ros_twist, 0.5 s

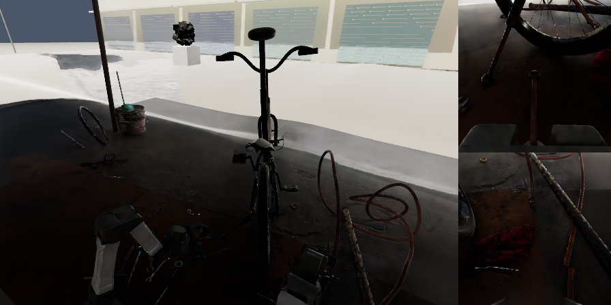R 329 -314 293, 72 -3 -70, -4 -100 1, 73. L 406 173 75, 77 -44 -47, -49 -87 1, 7. Camera -185 -366 1010, 75 49 -45, 55 -84 0

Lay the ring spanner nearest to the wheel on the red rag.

right_twist: {linear: {x: 0.000, y: 0.000, z: 0.000}, angular: {x: 0.00, y: 0.00, z: 0.00}}
right_gripper: {position: 0.073}
left_twist: {linear: {x: -0.048, y: -0.120, z: 0.008}, angular: {x: 0.00, y: -0.01, z: 0.02}}
left_gripper: {position: 0.000}
